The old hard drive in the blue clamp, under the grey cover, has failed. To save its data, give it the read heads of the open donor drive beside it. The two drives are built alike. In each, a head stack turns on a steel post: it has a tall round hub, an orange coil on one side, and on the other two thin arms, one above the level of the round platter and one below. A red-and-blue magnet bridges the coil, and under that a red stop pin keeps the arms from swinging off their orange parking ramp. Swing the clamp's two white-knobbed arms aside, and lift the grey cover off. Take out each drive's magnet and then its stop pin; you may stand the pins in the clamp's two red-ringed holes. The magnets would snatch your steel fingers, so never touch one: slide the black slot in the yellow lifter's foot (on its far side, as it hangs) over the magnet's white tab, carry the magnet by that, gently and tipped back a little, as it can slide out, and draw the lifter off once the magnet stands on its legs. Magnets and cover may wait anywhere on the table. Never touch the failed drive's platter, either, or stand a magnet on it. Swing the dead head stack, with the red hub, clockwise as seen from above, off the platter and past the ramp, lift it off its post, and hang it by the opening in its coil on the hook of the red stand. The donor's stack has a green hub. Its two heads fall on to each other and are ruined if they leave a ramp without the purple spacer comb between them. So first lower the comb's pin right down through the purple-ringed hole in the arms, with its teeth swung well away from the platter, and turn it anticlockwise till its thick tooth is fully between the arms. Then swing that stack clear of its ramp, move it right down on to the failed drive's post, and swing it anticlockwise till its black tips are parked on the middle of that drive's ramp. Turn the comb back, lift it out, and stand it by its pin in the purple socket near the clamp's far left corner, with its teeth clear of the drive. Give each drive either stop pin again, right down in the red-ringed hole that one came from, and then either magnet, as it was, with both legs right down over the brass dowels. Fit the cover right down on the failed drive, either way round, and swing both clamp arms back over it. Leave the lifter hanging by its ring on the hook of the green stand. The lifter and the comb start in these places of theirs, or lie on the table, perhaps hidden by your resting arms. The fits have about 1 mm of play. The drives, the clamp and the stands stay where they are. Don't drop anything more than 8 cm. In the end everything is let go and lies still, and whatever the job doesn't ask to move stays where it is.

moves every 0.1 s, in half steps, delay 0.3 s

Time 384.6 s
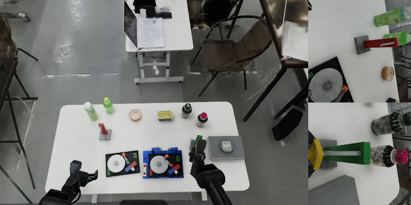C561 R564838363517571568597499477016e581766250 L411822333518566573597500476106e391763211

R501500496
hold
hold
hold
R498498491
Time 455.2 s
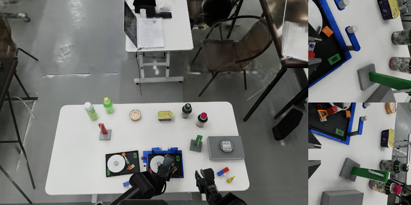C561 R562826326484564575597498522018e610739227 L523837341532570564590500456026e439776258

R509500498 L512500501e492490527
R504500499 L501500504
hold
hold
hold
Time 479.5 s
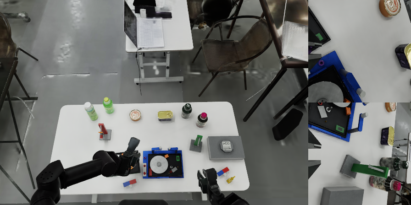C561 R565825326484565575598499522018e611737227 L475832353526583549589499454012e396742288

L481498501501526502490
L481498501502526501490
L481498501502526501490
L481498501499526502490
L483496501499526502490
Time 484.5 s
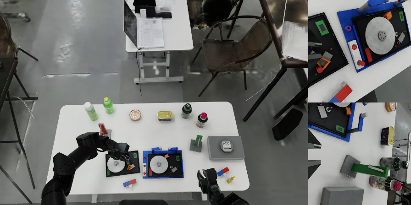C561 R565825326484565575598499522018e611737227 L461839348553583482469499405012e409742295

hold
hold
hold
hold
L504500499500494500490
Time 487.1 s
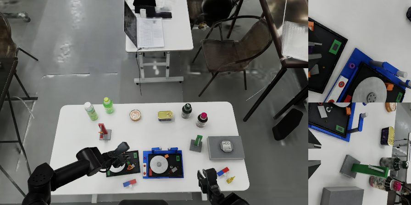C561 R565825326484565575598499522018e611737227 L461842350546583532558499419012e390740285

hold
hold
L501500498500500500515
L501500498500500500515
L500500500500500500512
hold
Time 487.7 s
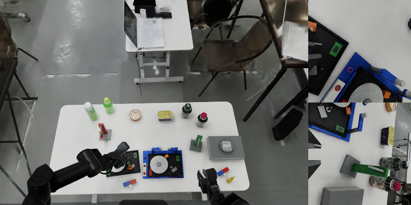C561 R565825326484565575598499522018e611737227 L461842350543583536564500423013e389741284

hold
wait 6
L500468500
L499436502
L504448493507488496496
L506478479513476491500
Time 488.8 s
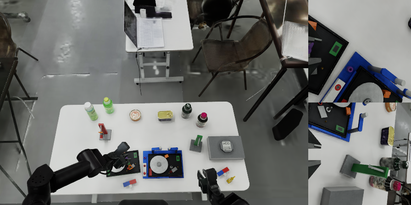C561 R565825326484565575598499522018e611737227 L461841349543583535564499423025e389741283

L505506454511472491500
L505508454511470491500
L508512458512470489500
L507520462509470490500
L505528468508472492500
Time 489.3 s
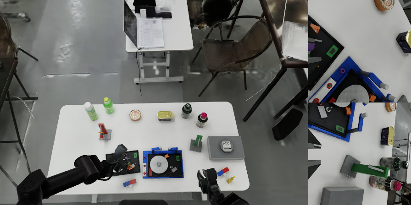C561 R565825326484565575598499522018e611737227 L461833347539577551577503436022e383741277

L509526476508476492500e513544468
L507524481506482493500
L504520485504486493500
L503518488505486495500
L503518488505486497500
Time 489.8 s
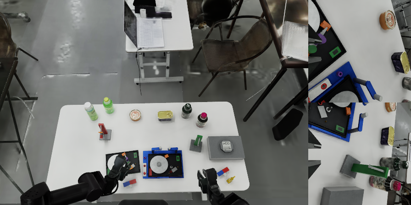C561 R565825326484565575598499522018e611737227 L461837341530568567591502458022e383749269

L506516487504488495500
L503514490504490495500
L502510492502494499500
L504504495
L504500499
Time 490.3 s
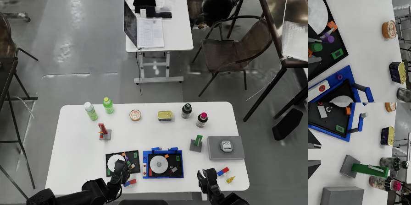C561 R565825326484565575598499522018e611737227 L461840339524564573595500469022e386755266

hold
hold
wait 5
L501514498
L501524498
L501524496
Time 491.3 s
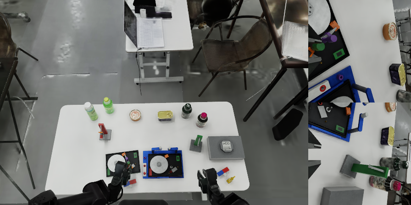C561 R565825326484565575598499522018e611737227 L462841339523563574596500471022e387756265

L501520496
L501518496
L499520496
L501518496
L501518496
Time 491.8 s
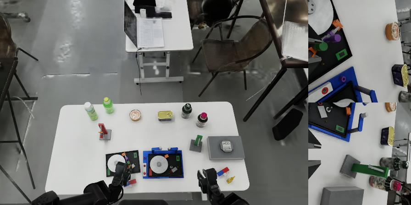C561 R565825326484565575598499522018e611737227 L462845339522563575596500471022e389758265

L501516496
L499512496
L501506496498502499478
L503502497498502499478
L501502498500500500488
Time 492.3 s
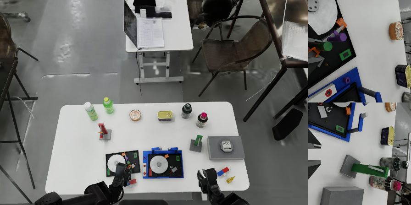C561 R565825326484565575598499522018e611737227 L461849339522563575596500471022e391760264

L499502498500500500490
L499502498499500502490
L501502498499500502490
hold
hold
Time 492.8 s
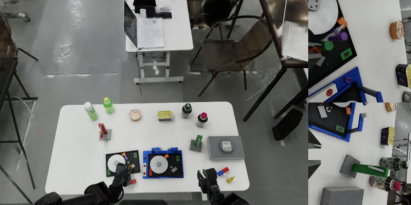C561 R565825326484565575598499522018e611737227 L462849339523563574596500471011e391760264

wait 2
R470506504500492500506 L499494502
R441510510500486500506 L501486504
R425510514499484502505 L500478508
R425508516499482502500 L500476508
R427510517500482500500 L500476508
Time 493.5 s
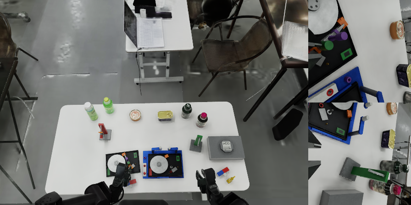C561 R561826326482565574597498526021e610739227 L462849338522564574596501471011e391760264

R429510517502482501500 L498478508
R427510517501482502500 L498474508
R427510517499484502500 L498468508
R425510516500484500500 L500464508
R424508518502482501500 L486472504
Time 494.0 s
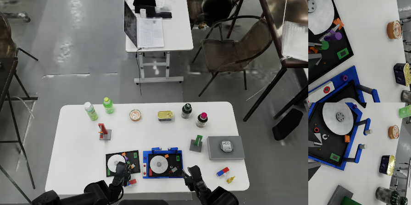C561 R543829329470565570591499541024e604748232 L462845338522564573596501470011e389757265

R425510516501482502500 L475480499
R427510517500482500500 L470486496
R425510514500482500500 L473484494
R424508518502482501500e457532527 L472482496
R427510517500482500500e456530529 L471482500
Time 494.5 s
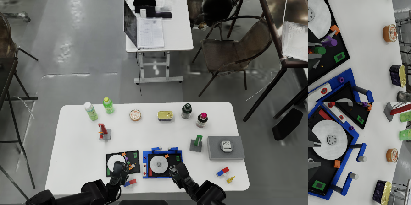C561 R524832332459565564584499555024e596756238 L459840338522564574596501471011e385754264

R425510514499484502500 L473482501
R427508517499484502500 L472478503
R425510514500482500500 L472478503
R427508517502482501500 L470478504
R425510516500482500500 L470478504
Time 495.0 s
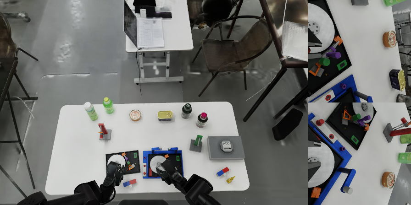C561 R506835335449565556574500567024e587763246 L452837336522564574596501471011e379750262

R425510516500482500500 L472476504
R425508516502482501500 L472476504
R425510516502482501500 L472476504
R432508514500484500500 L474478505
R455502512500490500500 L484482506
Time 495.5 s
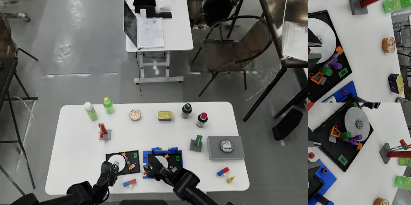C561 R488838339441565547562500578024e575767256 L445833335522564573596501471011e374745260

R464502511502492501500 L488484507
R464506509502490501500 L488484505
R463504506500490500500 L486484506e491492487
R471502506500494500500 L488486505
R476502506500496500500 L491490502
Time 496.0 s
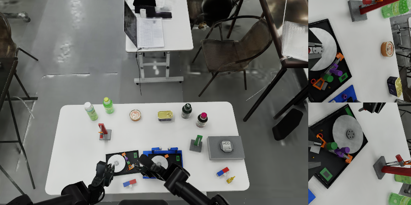C561 R475840341436565540553500585024e566768263 L440831335522564573596501471011e371741258

R481502503500496500500 L493492502
R482500503502496501500 L495490505
R484502504502496501500 L495490505
R482502503500494500500 L495490505
R484502504 L495490505
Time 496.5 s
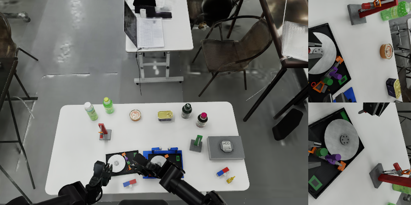C561 R469841342434565537549500587024e560768266 L437829335522564574596501471011e370740256

R490498506 L496492505
R496500501 L498492506
L500492506
L500494506
L501494504
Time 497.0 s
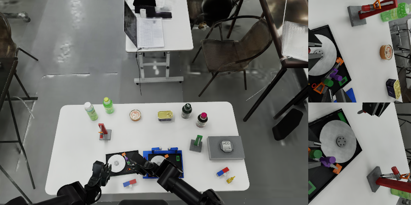C561 R466842343432565535547500589024e558767268 L436829335522564574596501471011e369739255

L499496502
L499496502
hold
hold
hold
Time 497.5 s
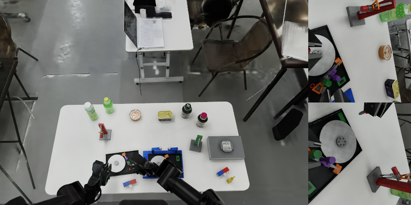C561 R466842343433565535546500589024e557767268 L436828335522563574596500471011e369739255

hold
R495512503
R491522504
R491522502
R493518502
R495514505
R495514503
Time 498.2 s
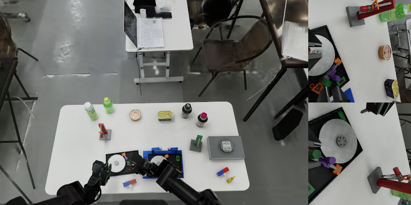C561 R465844343432565535546500589024e555768268 L436828336522563574596500471011e369739255

R495514503
R495514503e488494513
R495514503e487492515
R499508504
R499504502501500498476
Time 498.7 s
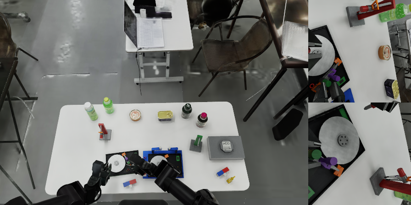C561 R463848344432565535546500589024e551768269 L436828335522563574596500471011e369739255

R499500502500500500476
R500500500500500500486
R500500500500500500485
R500500500500500500485
hold
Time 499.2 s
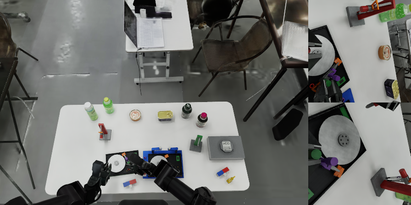C561 R463849344432565535546499589016e549767271 L436828336522563574596500471011e369739255

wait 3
R500500500500506500490
R499500498500510500490
R497498497499518502490
R497498497498524501490
R497498495498526501490
R497500495499526502490
R497500495499522502490
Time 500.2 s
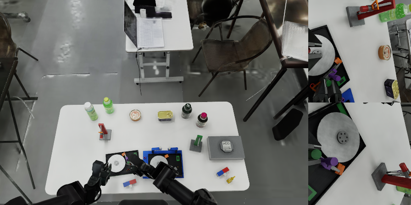C561 R463849344437565542554499584016e549768269 L436828336522563574596500471011e369739255

R499502498498518501490e498504493
R501492498498510501490e507498504
R500484500
R500480500
R499480502
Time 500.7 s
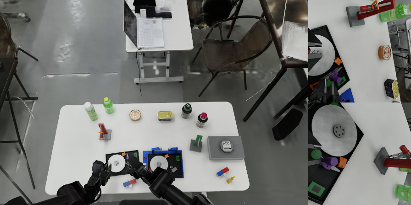C561 R463849344446565553570500572016e549770264 L436828336522563574596500471011e369739255

R499478502
R499478502
R501468504
R503460505e525490513
R530470504502502501490e544490506
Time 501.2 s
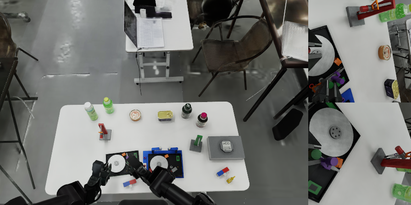C561 R463845343446565553570500572016e552770265 L436828336522563574596500471011e369739255

R560488500502502499490
R563502497
R562502495500504500490
R564496495
R559500498500504500490
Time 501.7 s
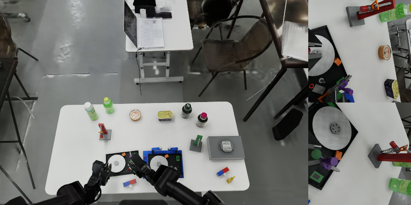C561 R470840343447565554571499571016e561768265 L436828336522563574596500471011e369739255

R561498498
R566496496501504502490
R561500498
R559500496500504500490
R566496496
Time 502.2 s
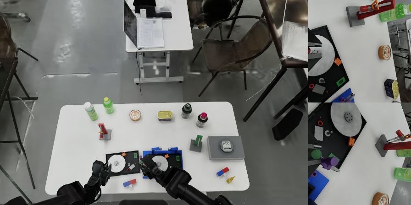C561 R484839342448565555572500569016e572766261 L436828336522563574596500471011e369739255

R561498498500504500490
R561500497
R564496495499504502490
R563500499
R559498498500504500490e526490474
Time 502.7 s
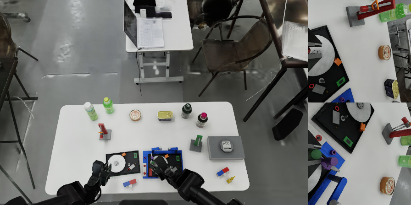C561 R500840341449565557574499567016e582763256 L436828336522563574596500471011e369739255

R561496497e527490472
R561500497500504500490
R551500498
R538498498502504501490
R534498499
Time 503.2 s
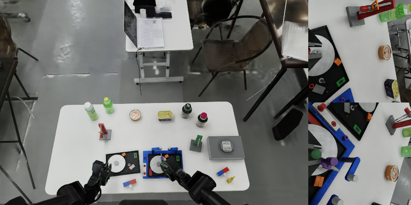C561 R515839340451565558576500565016e590760251 L436828336522563574596500471011e369739255

R526498497
R521496500
R516496501
R515498500
R515498500
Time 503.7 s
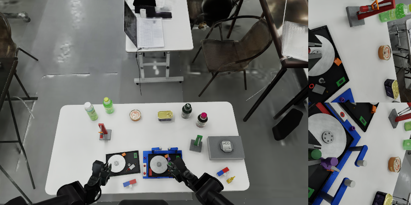C561 R524840340452565559577499563016e594757248 L436828336522563574596500471011e369739255

R510504501
R508508502
R501506502
hold
hold
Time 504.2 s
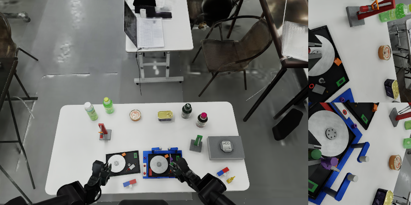C561 R527840340452565559577499563016e595756248 L436828336522563574596500471011e369739255

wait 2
R500506500500502500490
R500512500501504502490
R501514498
R502510499
hold
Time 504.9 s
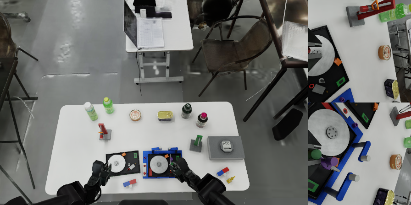C561 R526841340452564560578500563016e594757248 L436828336522563574596500471011e369739255

R500504500
R500506500
R500504500
hold
hold
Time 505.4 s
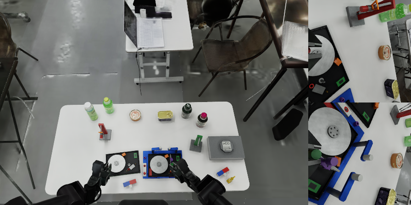C561 R527843340452564561579500562016e593758247 L436828336522563574596500471011e369739255

hold
R499508498
R498514499
R499512498
R500510500
R500512500
R500510500
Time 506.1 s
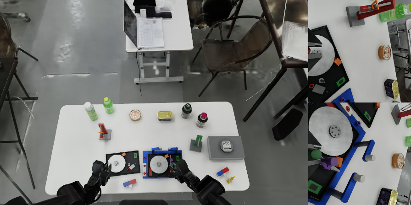C561 R527845340452564560579500562016e592759247 L436828336522563574596500471011e369739255

R500510500
R500512500
R500510500
R500504500
hold
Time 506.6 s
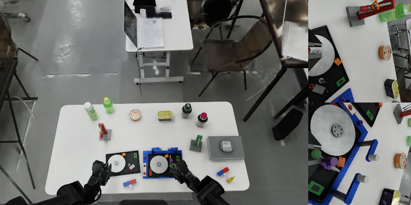C561 R527847340452564561579500562016e590760248 L436828336522563574596500471011e369739255

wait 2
R502502501500496500490
R502502501501492498490
R504502501501486498490
R504502501501480498490
R505502504500478500490
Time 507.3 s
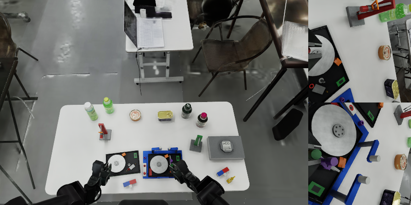C561 R527848340451563560577500564016e590760248 L436828336522563574596500471011e369739255

R505502504500480500490
R505502504501480498490
R503502503501478498490
R502502501501482498490
R502502501500484500490
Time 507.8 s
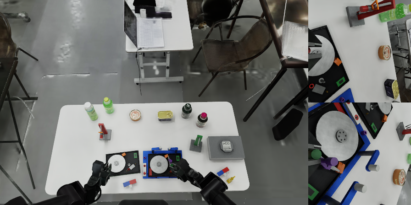C561 R527848340441563550564500576016e590759252 L436828336522563574596500471011e369739255

R500502500498490499490
hold
hold
hold
hold
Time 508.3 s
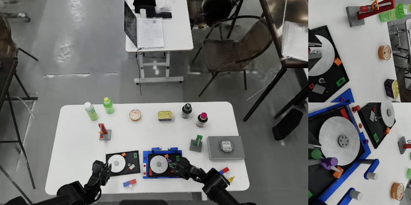C561 R526848340435563541553500585016e589759256 L436828336522563574596500471011e369739255

R502502499500502500514
R502502499500502500510
R501500498500500500507
hold
hold
hold
